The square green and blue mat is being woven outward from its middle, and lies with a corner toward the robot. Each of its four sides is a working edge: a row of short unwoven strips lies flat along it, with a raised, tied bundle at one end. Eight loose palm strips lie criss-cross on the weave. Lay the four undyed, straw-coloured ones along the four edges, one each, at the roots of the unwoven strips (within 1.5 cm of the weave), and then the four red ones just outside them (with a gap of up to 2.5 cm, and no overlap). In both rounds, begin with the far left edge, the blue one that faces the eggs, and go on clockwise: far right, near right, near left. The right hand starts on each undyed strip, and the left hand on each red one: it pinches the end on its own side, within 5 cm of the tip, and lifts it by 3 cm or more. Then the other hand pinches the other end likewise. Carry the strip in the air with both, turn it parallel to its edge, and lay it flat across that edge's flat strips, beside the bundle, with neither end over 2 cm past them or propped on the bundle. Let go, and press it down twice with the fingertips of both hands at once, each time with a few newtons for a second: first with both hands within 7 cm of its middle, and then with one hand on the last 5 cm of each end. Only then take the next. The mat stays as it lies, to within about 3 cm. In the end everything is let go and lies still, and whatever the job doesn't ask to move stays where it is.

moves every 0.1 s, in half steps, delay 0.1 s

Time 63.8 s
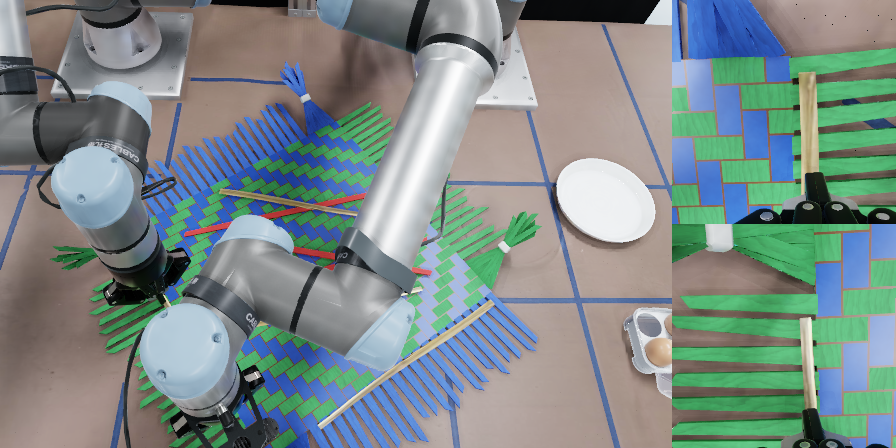C559 R441694329500600499583501556000 L474694283500600499418499443001

R466518546 L535518456
R479512527 L521512475
R489506514 L511506486
R494502507 L506502493
L503500497
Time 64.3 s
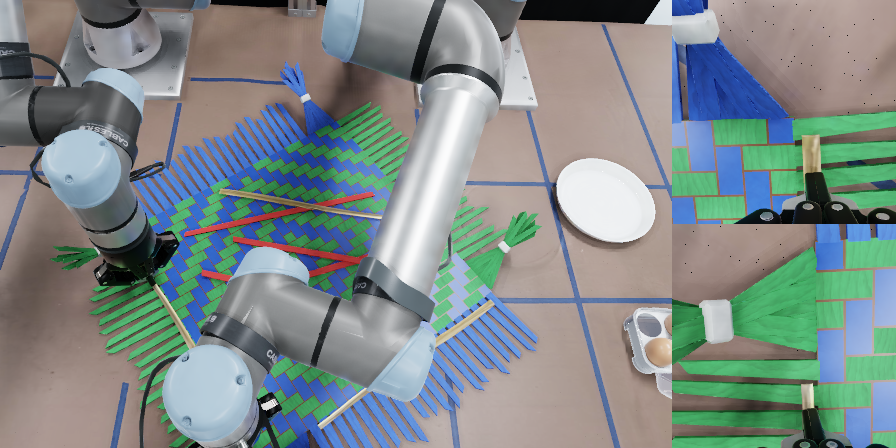C559 R436697336500600499583500556000 L479697276500600500417500444001

hold
hold
R501498497
R503498497
R501498497
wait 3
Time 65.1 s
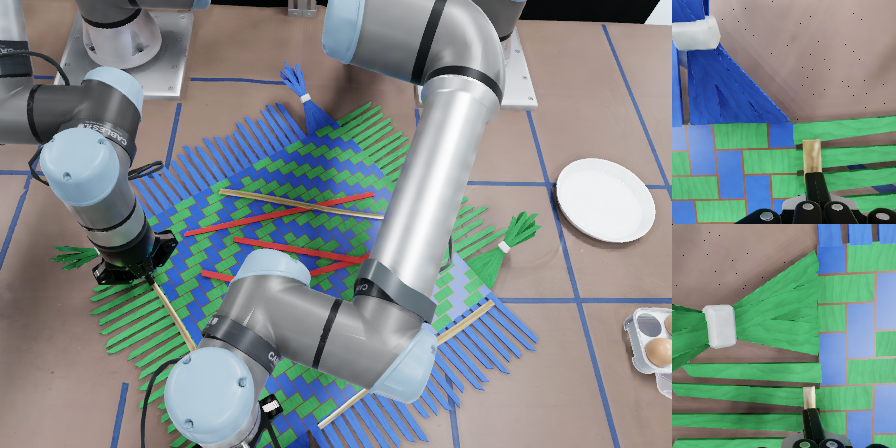C559 R436697336500600499583501556000 L479697276500600500418500443001

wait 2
R503504501 L502504499
R504508500502500499500 L503508497502498499500
R504508498 L503508497
R502508499 L503506497
R502504499 L504508498
L502506499
L502504499
L502504499
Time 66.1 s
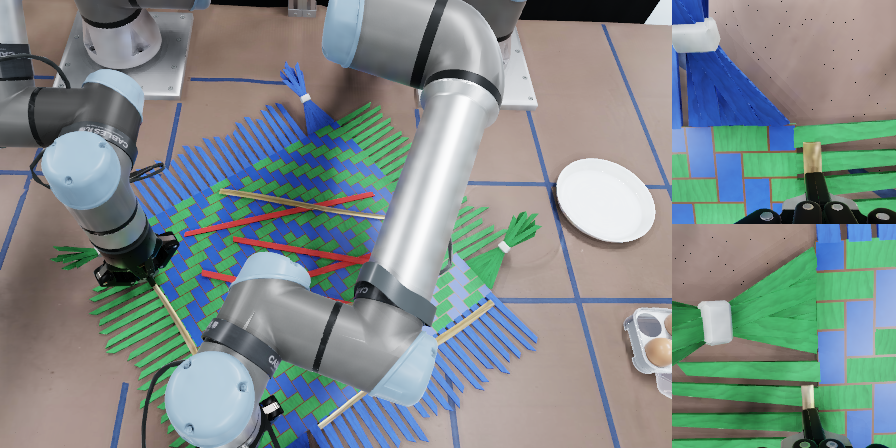C559 R436697336500600500583500556000 L479697275500600500418500443001

hold
hold
hold
hold
hold
hold
hold
hold
hold
hold
R500502500
R501504502
R500504500
R500502500
R498502501
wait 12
R500496500 L502496499
R499492498 L502492499
R500484496498500501500 L501486497498500501500
R499478494496500500500 L499478498
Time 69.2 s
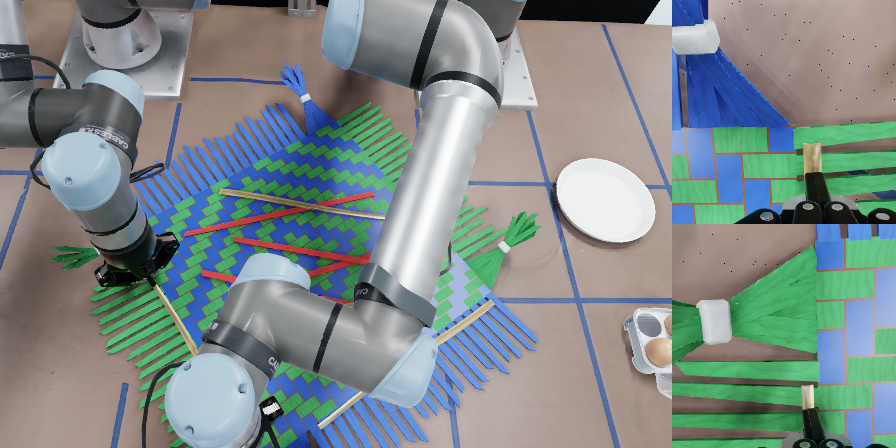C559 R436698336500600500583500556000 L479697275500600500418500443001

R500472491494500501500 L498472496496502502500
R499468489493500499500 L498466495
R505462487494494501527 L510458507496494502527
R511456486496488500527 L522452519497488503527
R528454480498472501527 L551450549498470505527
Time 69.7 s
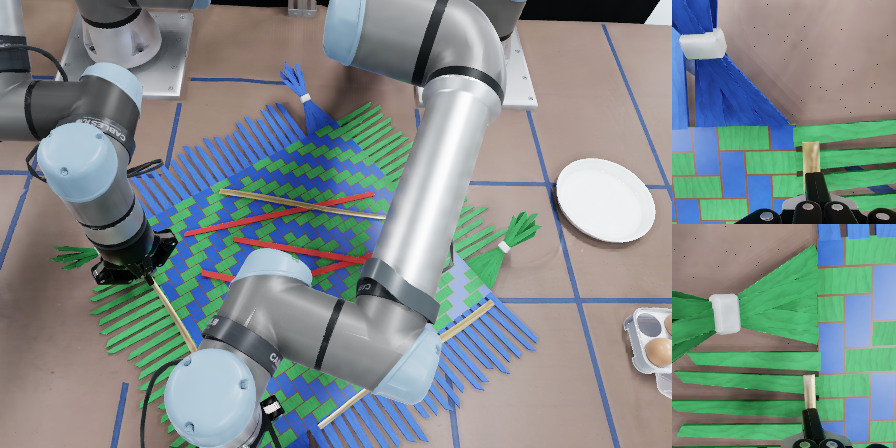C559 R436694335500600498582501557000 L480694275500600499418500442001

R543452474500456500526 L578450574501454506527
R556458468501442502512 L603458600502440508514
R564464462501432502500 L622464618502430510500
R569474459501426502500 L632472629504424509500
R573482458501424502500 L639478635504420509500
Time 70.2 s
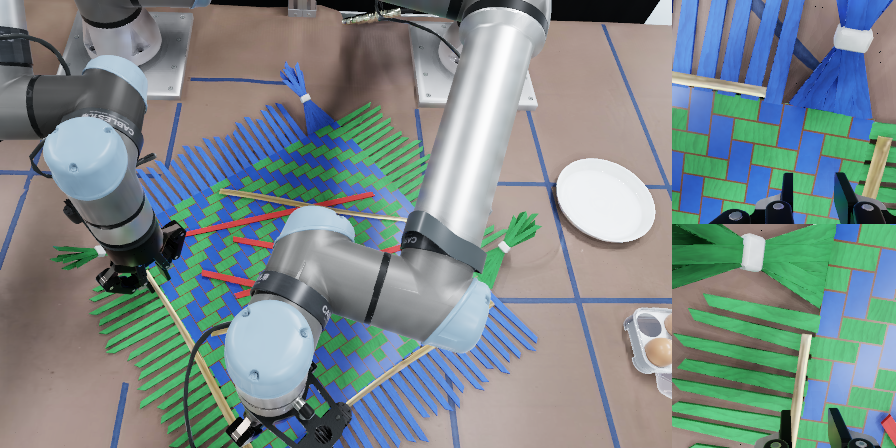C559 R443688331501600498567501574027 L492688286497600500435498424028

R575488457501422502500 L640486638504418509500
R575494457501422502500 L640490638504418509500
R575498457503422501500 L641496640502418510500
R576504459503422501500 L640500638503418512500
R576510459503422501500 L640506638503418512500
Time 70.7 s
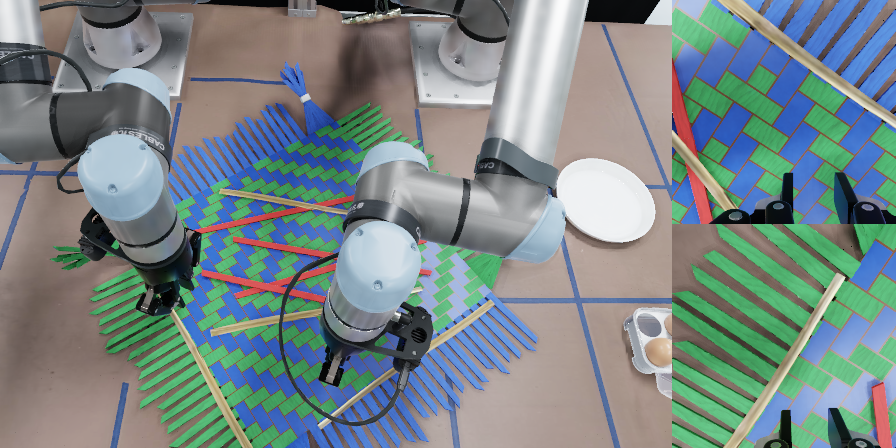C559 R454686325501600499532501595027 L513686306492600500472498404028

R576514459503422501500 L640512638503418512500
R572524460501426502500 L632522631504422509500
R568532462501430502500 L625530625504426509500
R554538469501444502500 L598536598503442507500
R540542477501458502500 L574538574502456505500
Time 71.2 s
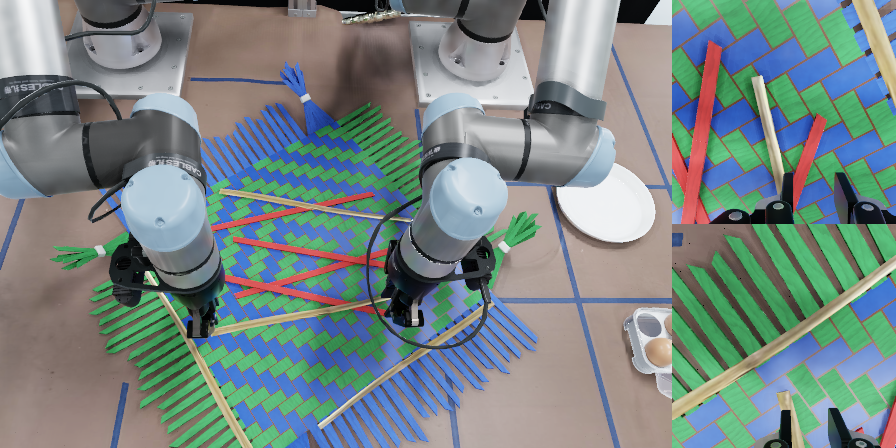C559 R464689318500600500494500600027 L534689325488599498513499401028

R525532487500474500500 L544530548500472504500
R516522491500484500500 L524520529499484503500
R508510494500492500500 L511510515498492501500
R505504496 L505502506
R503500497
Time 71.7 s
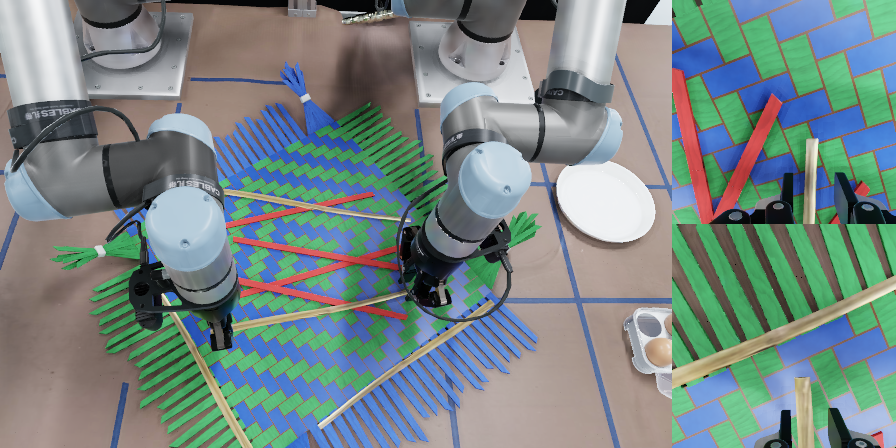C559 R468694316500600501479499598027 L541693333486599496528500404028

hold
hold
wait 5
R498510501500498500500 L500510500500504500500
R497520499500494500500 L500520500500506500500
R497526499500494500500 L500526500500506500500
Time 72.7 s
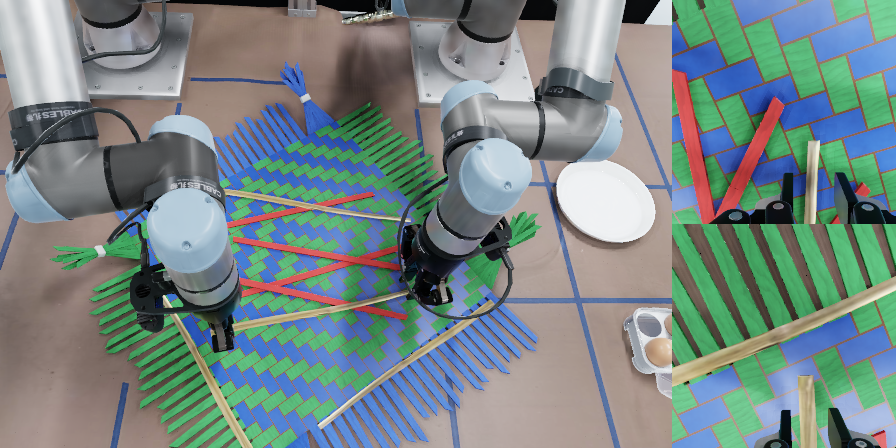C559 R469694316500600501478499598027 L541693333486599496528500404028

R497532499 L500532500
R497526499 L501526502
R498518501 L499520503
R498512501 L499512503
R498506501 L499508503
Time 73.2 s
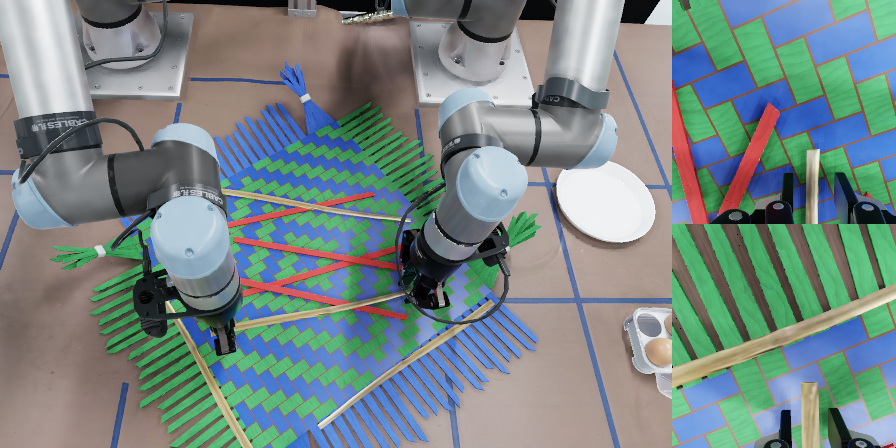C559 R469697316500600501476499597027 L541696333486599496526499403028

R498504501 L499506503
L501506502
L501504502
hold
hold
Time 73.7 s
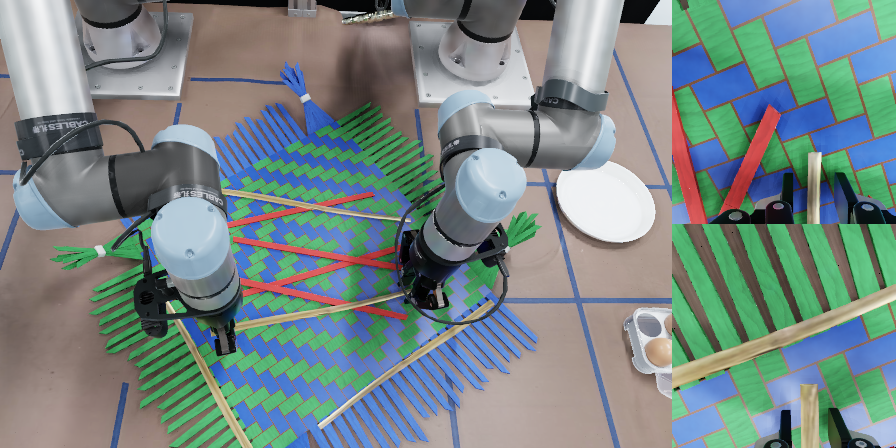C559 R469698316500600501476499597027 L541697333486599496526500403028

hold
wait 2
R499500498500500500473
R497500499500500500473
R497500499500500500473
hold
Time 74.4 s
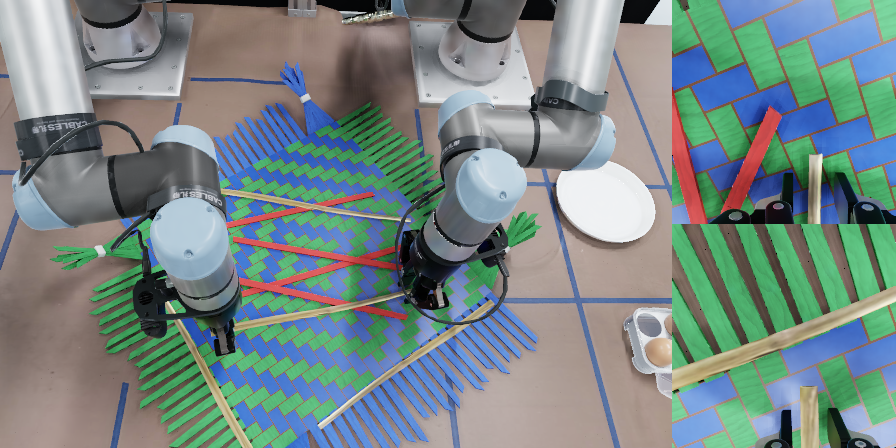C559 R468698316500600501476499597019 L541697333486599496526500403028

R500488500500500500488
R500476500500500500489
R500458500500500500489
R502440499498500501489
R501438497
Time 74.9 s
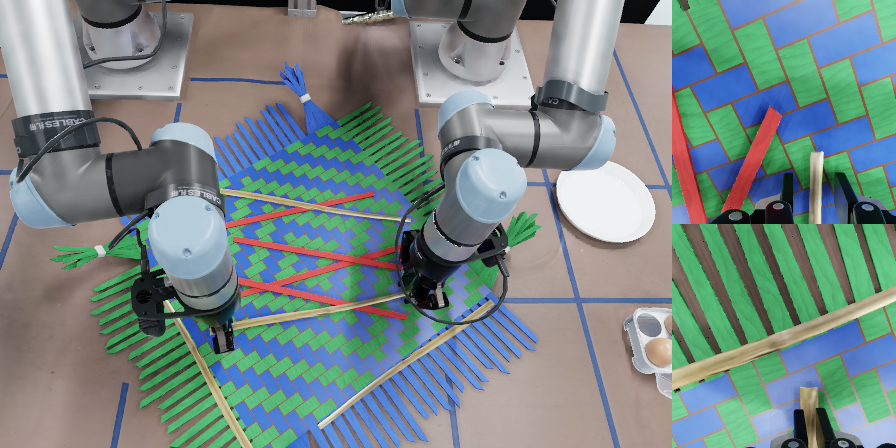C559 R468696316500600501476499597011 L541697333486599496526500403028

R502440499
R502456499
R502470499
R502480499
R502488499
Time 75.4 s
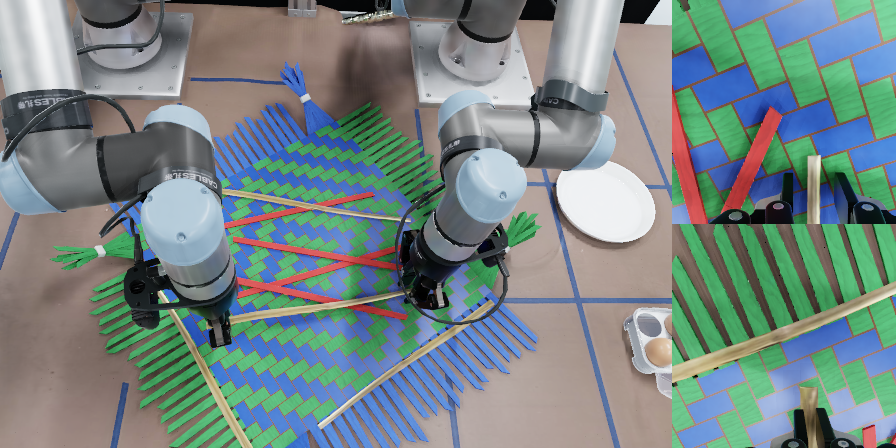C559 R468689316500600500476499597011 L541697333486599496526500403028

R502492499
R502496499
hold
hold
hold
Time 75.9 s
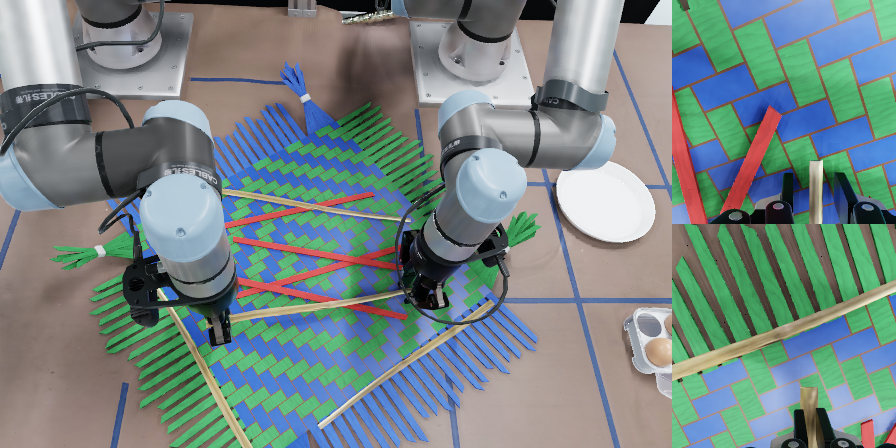C559 R468688316500600500476500597011 L541697333486599496526500403028

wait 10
L501500502500500500473
L501500502500500500473
L501500502500500500473
hold
L501496502501500497486
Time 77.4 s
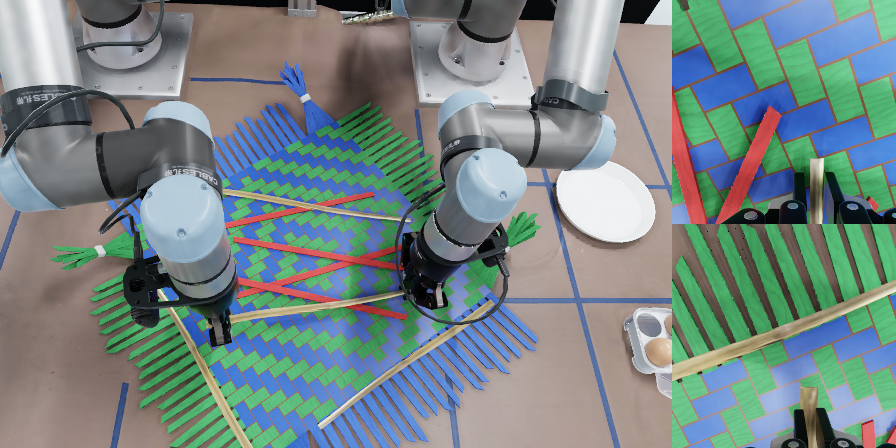C559 R468688316500600500476500597011 L541697333486599496526500403011

L503490501502500495493
L503476503504500489493
L504462500506500484493
L504452500507500481493
L504446500506500480493
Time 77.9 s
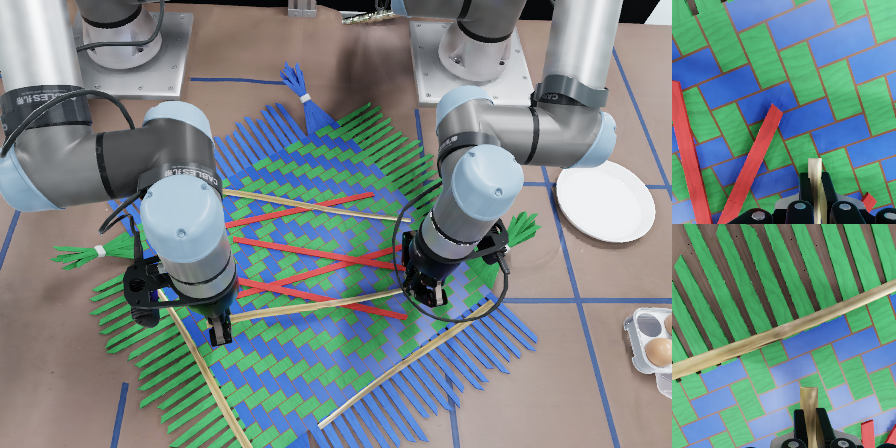C559 R468688316500600500476500597011 L542695333490599497526500403008

L503452501505500482493
L503458501503500483493
L501472502503500488493
L500482500503500492493
L500490500
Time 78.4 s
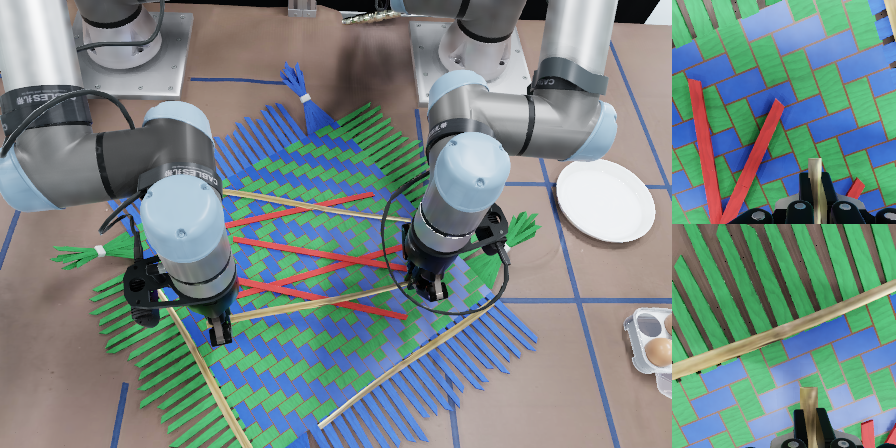C559 R468688316500600500476500597011 L542688333499600499526500403008

L500494500
hold
hold
R495500504 L495498509
R490500511500498500490 L490500518500498500493
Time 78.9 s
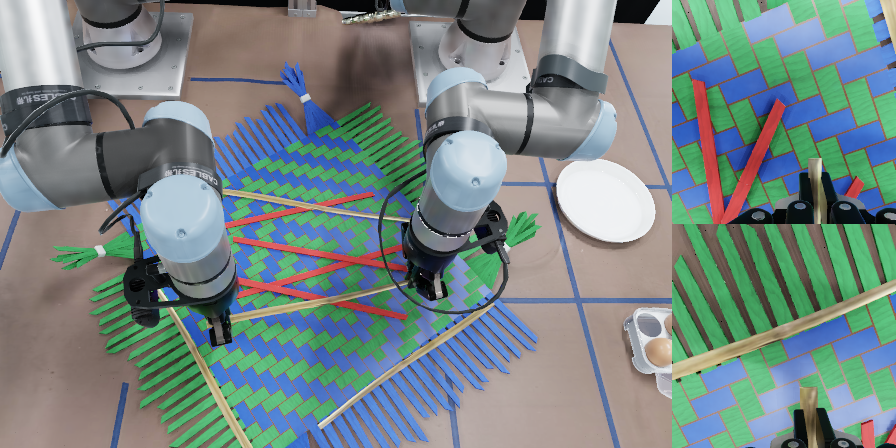C559 R468688316500600500476500597011 L542687333500600500526500403008

R477500526499494498490 L474500540500494500493
R467500539499490498490 L462502561500490500493
R450500558499486498490 L442500590500486500493
R438500572500484500490 L428500612500484500493
R429500585500482500490 L415500631500480500493
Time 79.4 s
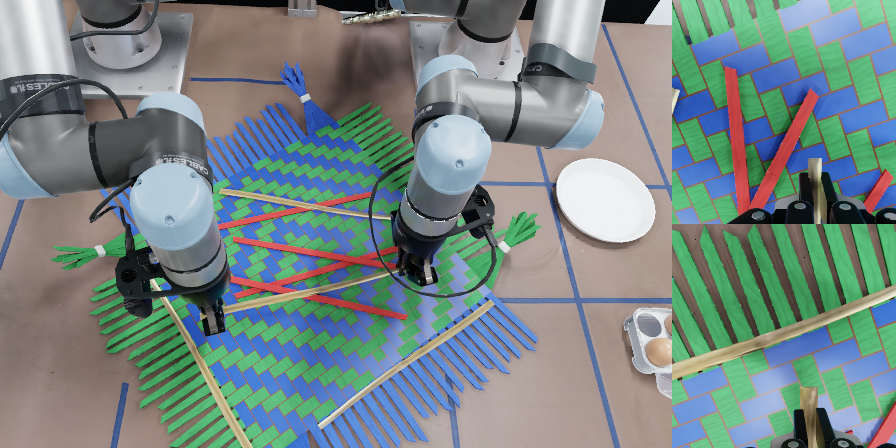C559 R464688320500600500473500596011 L538687340500600500529500404008

R422500593500480500490 L406502644500480500493
R420500598500478500490 L400502651500478500493
R417500602500478500490 L397502655500478500493
R418500604500476500490 L396500658500478500493
R418500604500476500490 L396500658500478500493
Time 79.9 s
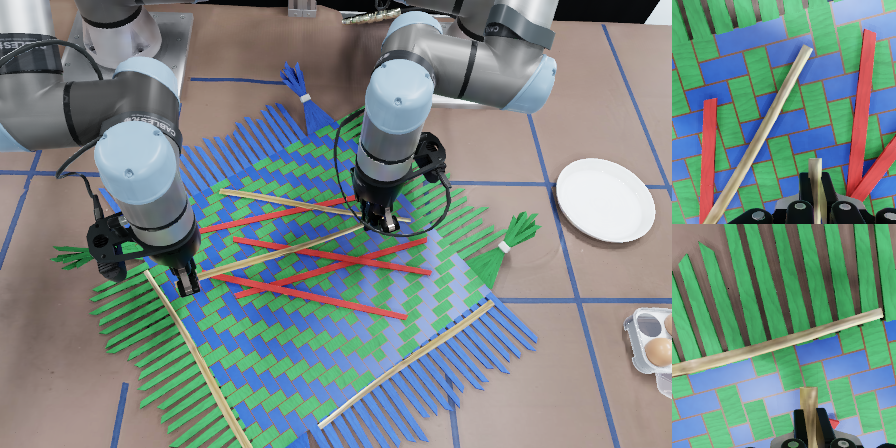C559 R453688334500600500463500593011 L524687361500600500539500408008

R420500605500476500490 L396502658500476500493
R420502605500478500490 L394502657500476500493
R420506605500478500490 L394508657500476500493
R421512606500478500490 L393512655500478500493
R424520603500478500490 L395520651500478500493
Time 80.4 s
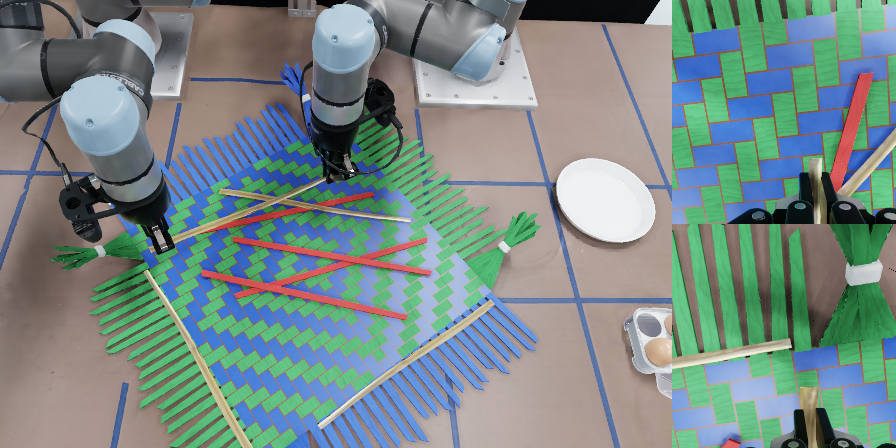C559 R440688350500600500452500588011 L508688385500600500550500414008

R428528601499478498490 L398528648500478500493
R437536588499480498490 L410536629500482500493
R447544577499484498490 L422546613500484500493
R462544557500488500490 L443548581500488500493
R476542539500492500490 L462546557500492500493
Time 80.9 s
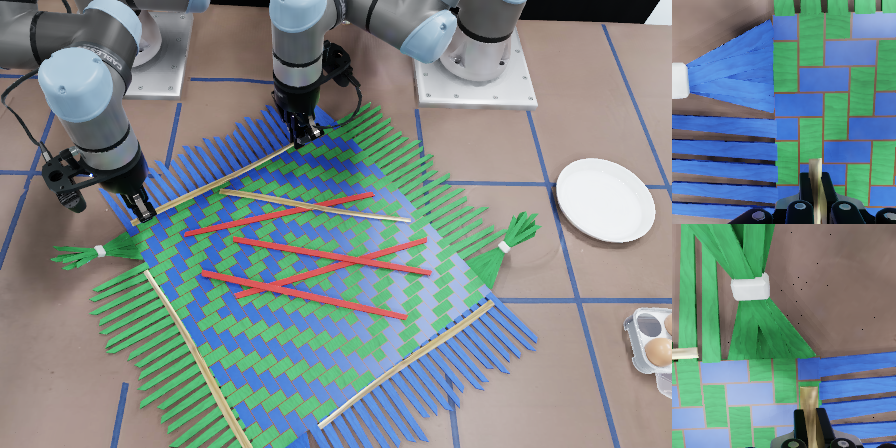C559 R430693364500600500443500582011 L493692405500600500559500419008

R487532524 L477536532
R493522514 L487524519
R497514508 L493514510
R500508504 L495508504
R501504502 L499504503
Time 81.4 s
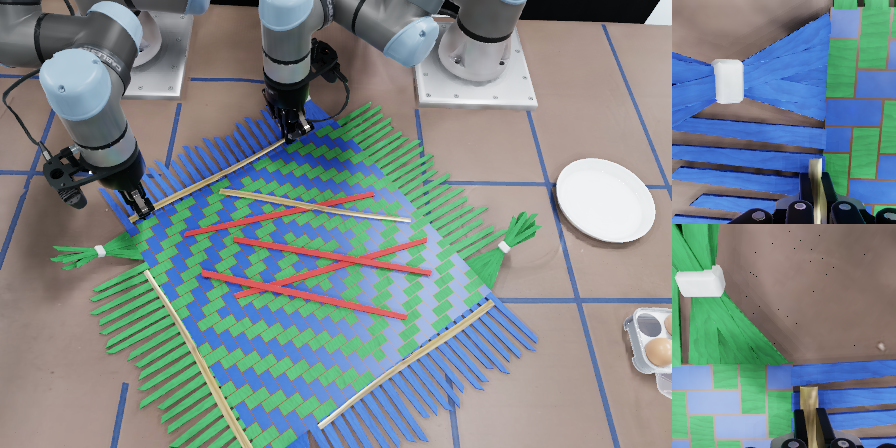C559 R427697367500600500441500580011 L489697411500600500561500421008

hold
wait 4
L498500501
R501498497 L496500502
R501500497500500500514 L496500502500500500514
R503500497500500500507 L496500502500500500507
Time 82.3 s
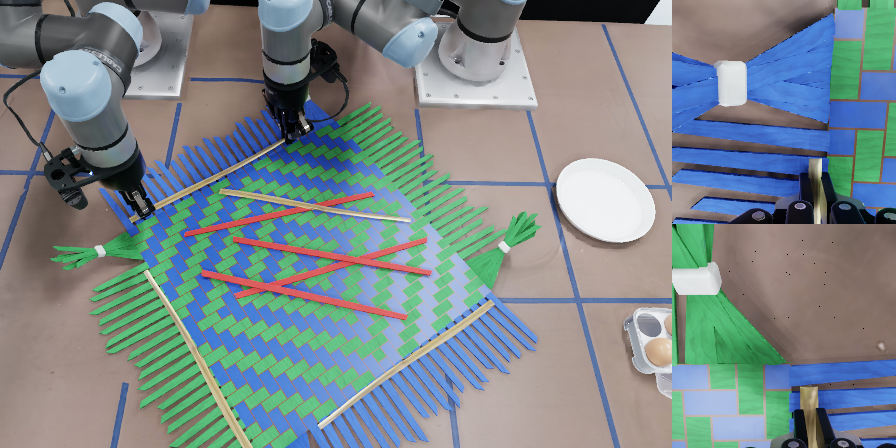C559 R427698368500600500441500580011 L489697411500600500561500421008

R501500497500500500507 L498500501500500500507
R501500497500500500507 L497500499500500500507
R500494496498500501500 L497494497
R498486492496500500500 L496488495498500501500
R499478489494500501500 L495480494497500503500
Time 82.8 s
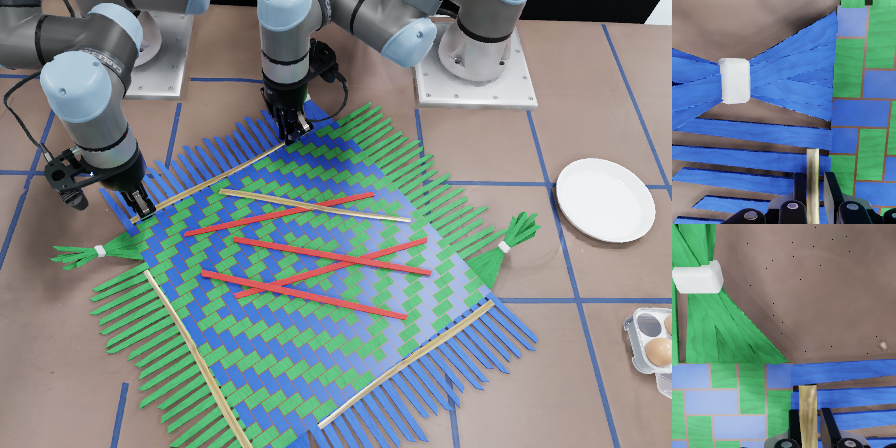C559 R428698368500600500440500580017 L489697411500600500561500421014

R498470486491500500500 L494472492495500504500
R513472499494500501483 L481472482495500504486
R527476512496502500483 L468476473497502503486
R557486538498504501483 L439486453500504500486
R583494561502504499490 L416494437502506499490
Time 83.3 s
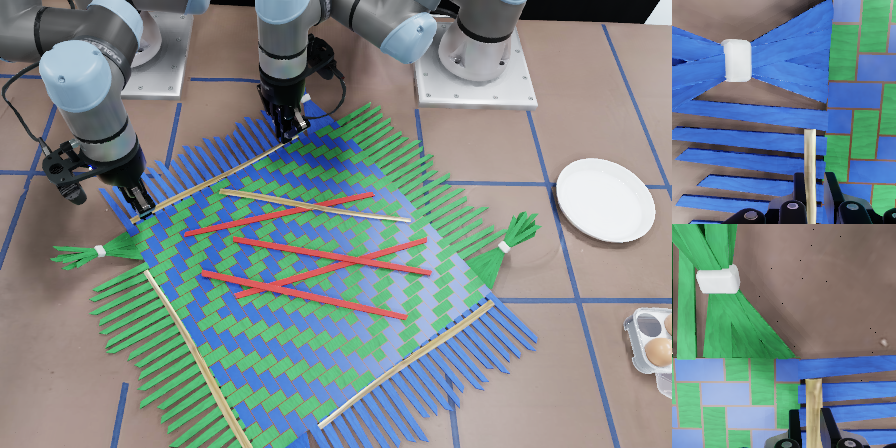C559 R429694367500600497441502580010 L486694409498600498561500421009

R596504575503506501500 L403506428503508497500
R603512580504506500500 L397514424503508497500
R584518567 L415520435503506497500
R565522551 L434526451
R542518534 L459520468
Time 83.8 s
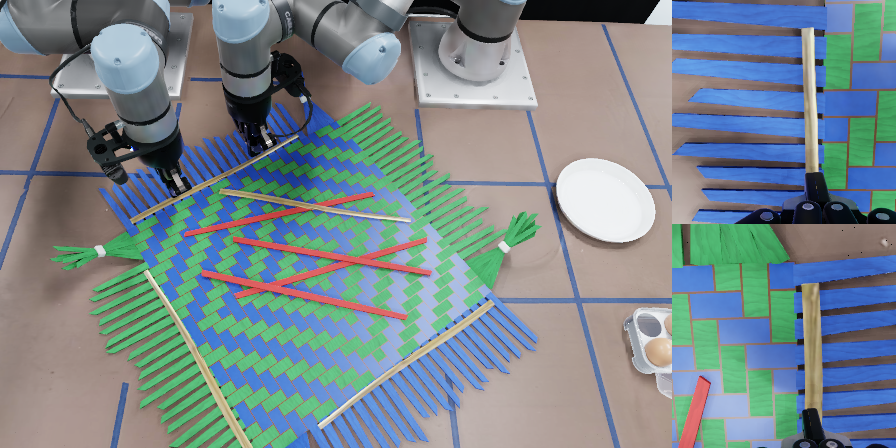C559 R442695377500600499443501582000 L473695399499600499558500419001

R524514520 L476516482
R511508510 L489508490
R504504505 L496504495
hold
hold
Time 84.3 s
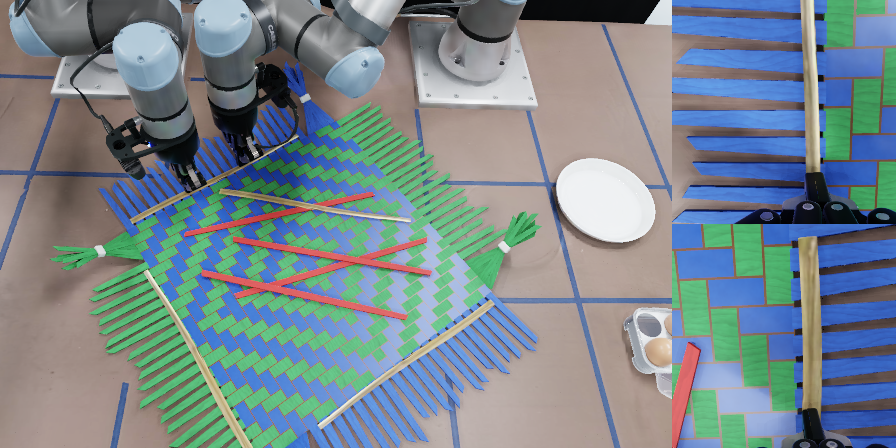C559 R447697380500600499443501582000 L469697396500600500558500418001

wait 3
R502502504 L504504505
R505506506502500499500 L508508507
R505506506 L508508507
R505504506 L508506507
R504502505 L504504505
R503502503 L503502503
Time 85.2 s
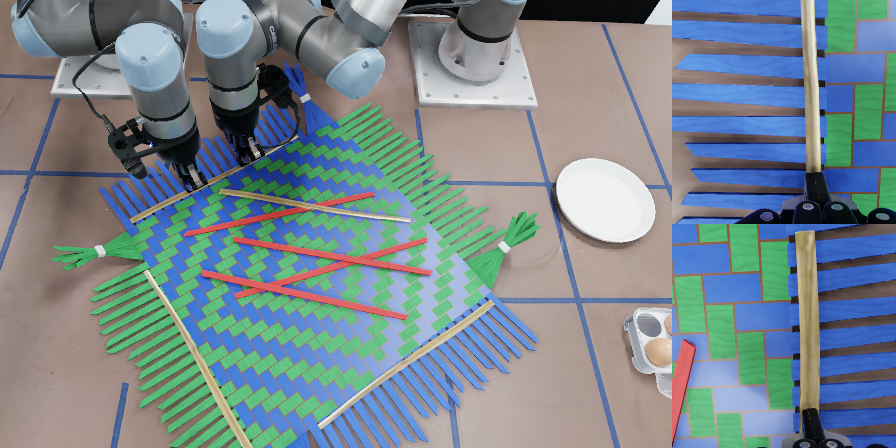C559 R447697381500600500443500582000 L469697397500600500558500418001

L503502503
L503502503
L503502503
L503502503
L503502503
L503502503
L503502503
L503502503
L503502503
L503502503
L503502503
L503502503
L503502503
L503502503
L503502503
L503502503
R502496499 L501498502
R503490497498500501500 L500492500
R501484493496500500500 L499486498498500501500
R502476490493500499500 L497478497
R500472485491500500500 L495472494495500504500
R501468484491500500500 L492470493495500504500
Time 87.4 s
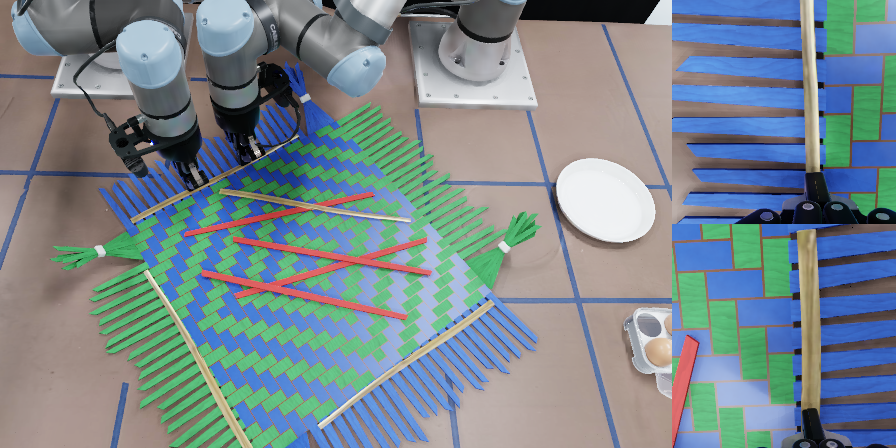C559 R447696381500600499443501582000 L470696397500600499558500418001

R486474478493500499500 L510474507
R470480472 L526480519
R439490458500500500500 L558490546500500500500
R413498445503500501500 L585498565
R398508437505500502500 L599508578504500498500
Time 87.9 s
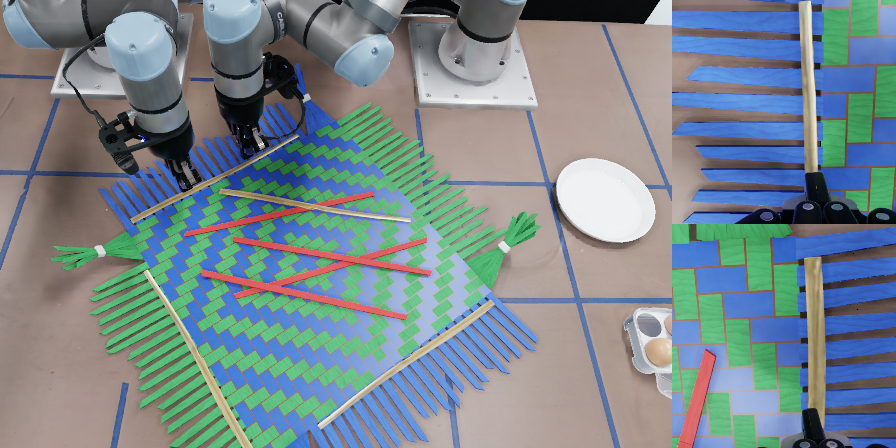C559 R444693378501600496443504582000 L472693399499600498558499418001

R391516435507500501500 L606516583
R409522445 L589522569
R427524456 L570524556
R452520471 L545520536
R471512480 L527512521
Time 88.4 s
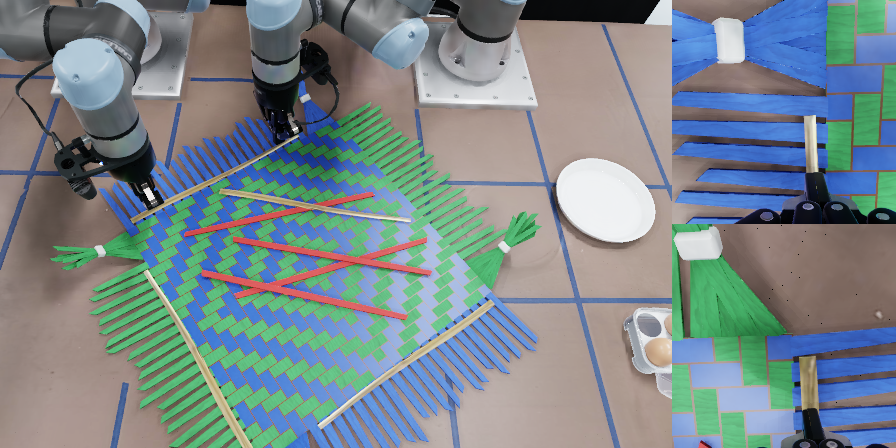C559 R431696369500600499443501582000 L486696409499600499558500418001

R483506488 L514506511
R492502493 L507502506
R496500495
R496498495
R498498496
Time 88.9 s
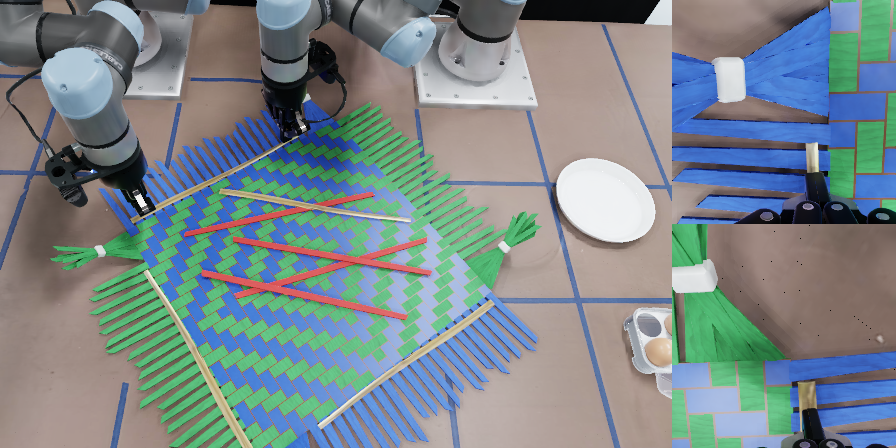C559 R428697368500600500443500582000 L488697411499600499558500418001

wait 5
R501504502 L502504499501500497500
R502506504503500501500 L504508500
R502506504 L504508500
R502506504 L503506501
R502504504 L502504499
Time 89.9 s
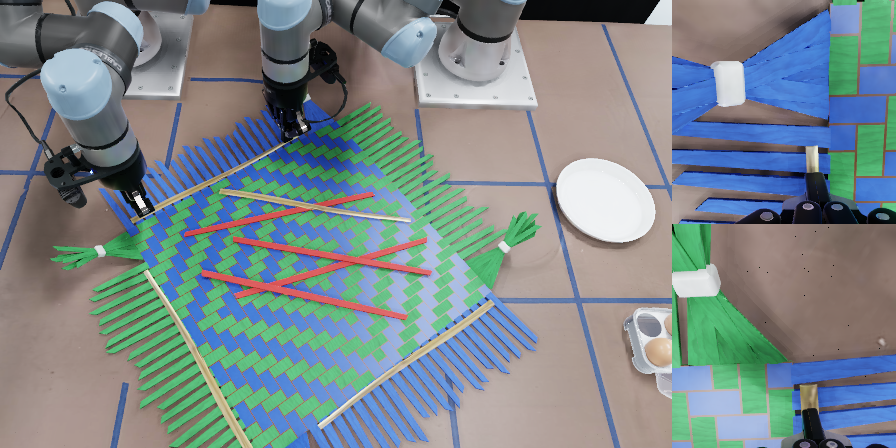C559 R428697367500600500443500582000 L489697411500600500558500418001

hold
hold
hold
hold
hold
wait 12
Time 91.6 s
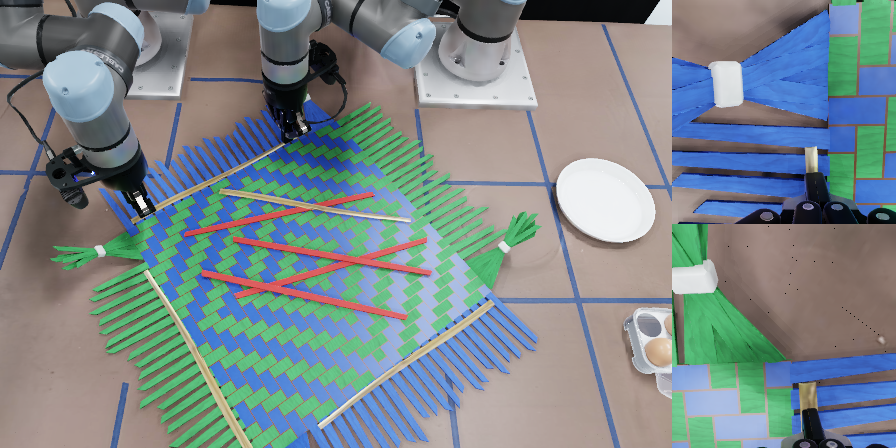C559 R428698368500600500443500582000 L489698411500600500558500418001

hold
hold
hold
hold
hold
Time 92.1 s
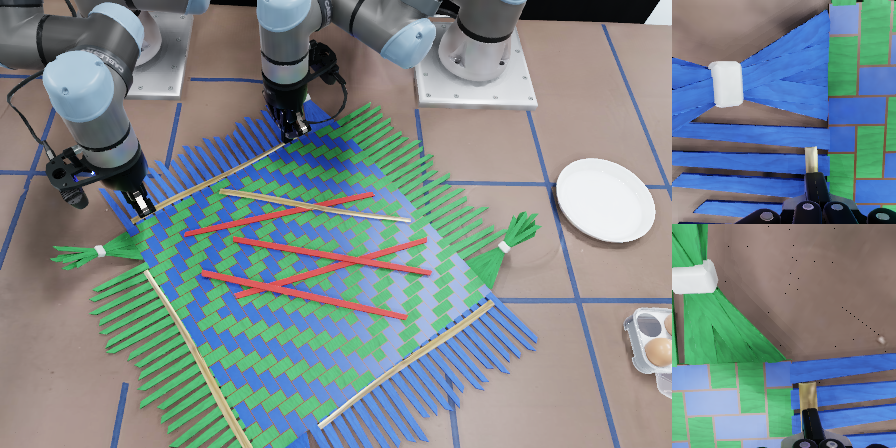C559 R428698368500600500443500582000 L489698411500600500558500418001

hold
hold
R499494498 L499496498
R500490496497500499500 L497490497499500503500
R498482492496500500500 L496484495
R499476487491500500500 L493476494495500504500
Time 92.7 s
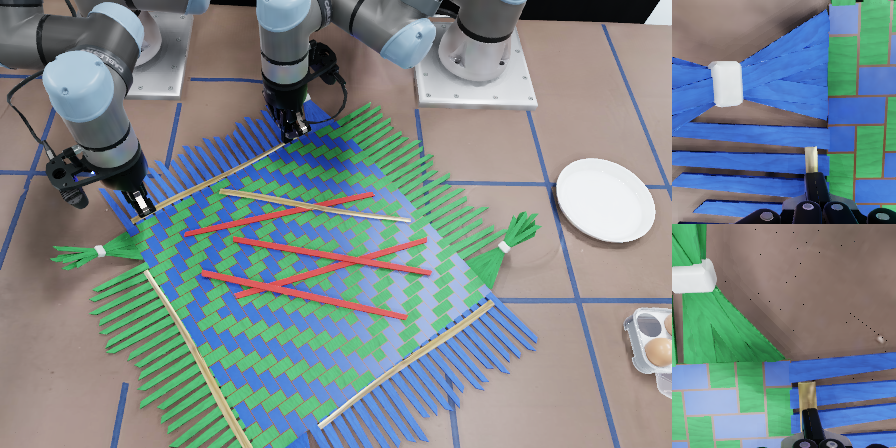C559 R428697368500600501443499582000 L489697411500600500558500418001

R498472486491500500500 L492472493495500504500
R498470486489500501500 L492470493494500505500
R507462492494506501527 L506462484495506504527
R517454499496510500527 L521454475496510506527
R544452510497526499527 L558450449498524505527
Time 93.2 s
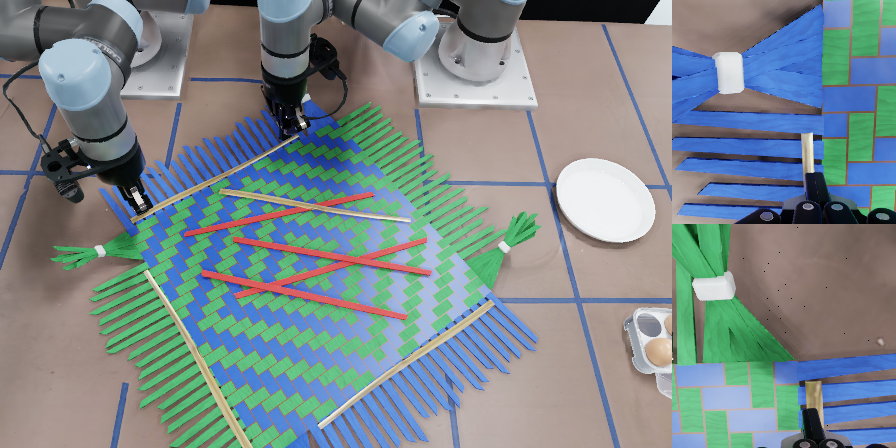C559 R428693366500600497444503583000 L488693410498600498557499418001

R568450519500540500526 L591452425499536507527
R588460530502552499512 L621460405499548507514
R602468535502560499500 L641468389500554509500
R611478540502564499500 L653480382498558510500
R615488540504568498500 L659488377498562510500
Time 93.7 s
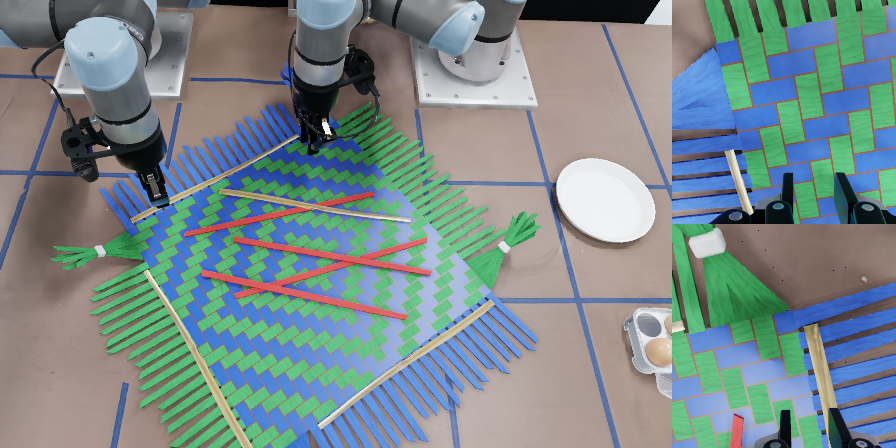C559 R438687370499600497462502593027 L502687398494600498541500409028

R618498541504568498500 L661500376498562510500
R618506541504568498500 L663508375498564510500
R613522541504566498500 L657522382498560510500
R610532538503562497500 L649532388498558510500
R586542529501550497500 L618540411499544507500
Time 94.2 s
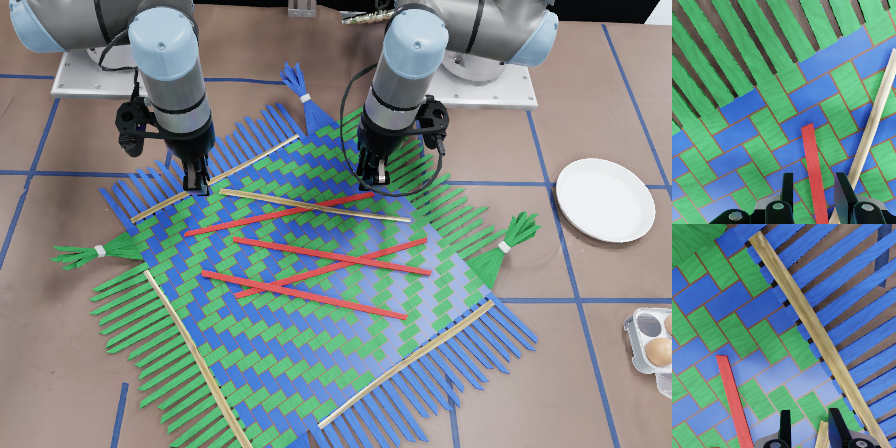C559 R456688376499600500497500600027 L526687379489599500509501400028

R565546521501538497500 L588546433499534507500
R541536512499524498500 L555536457500520504500
R525524506500514500500 L530524475499512503500
R512514503500506500500 L516514486498506501500
R507508501 L507506492
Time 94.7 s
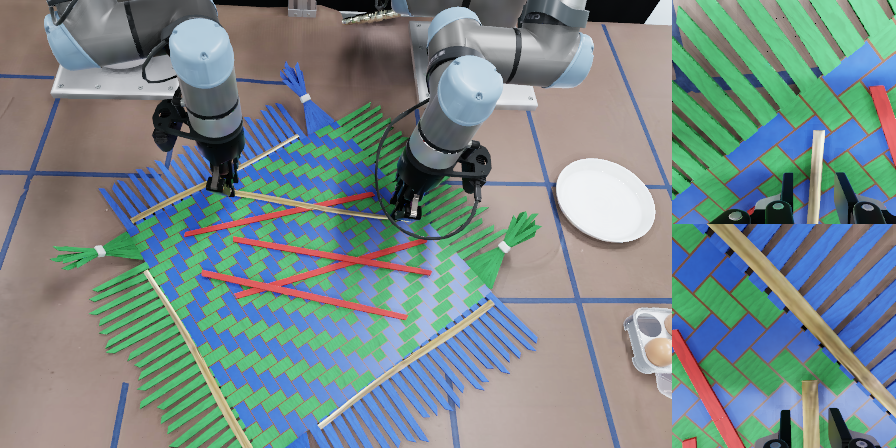C559 R465693379500600500515500599027 L539693370486599502493501400028

R502502499 L503502497
hold
hold
hold
hold
